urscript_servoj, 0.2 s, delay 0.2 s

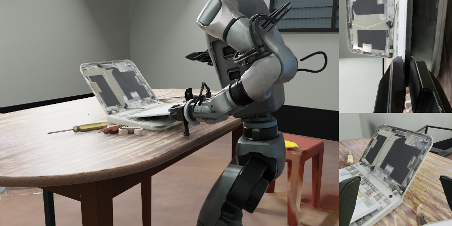R joints 7 -38 -34 -5 44 4 74, 232 -238 176, 68 73 -5, 73 -68 -1, 81. L joints 42 23 -18 -28 88 -8 21, 142 76 49, 89 -41 -20, -21 2 -98, 6. Camera -323 907 253, 48 -85 -21, -87 -49 0
servoj([0.1181, -0.6655, -0.5975, -0.0871, 0.7644, 0.0652, 1.2922]) # right
rq_move(2) # right
servoj([0.7299, 0.4001, -0.3228, -0.4905, 1.5277, -0.1360, 0.3659]) # left
rq_move(238) # left

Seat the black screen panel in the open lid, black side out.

rq_move(0) # right
servoj([0.7848, 0.4299, -0.3071, -0.6586, 1.4522, -0.1380, 0.1762]) # left
rq_move(255) # left
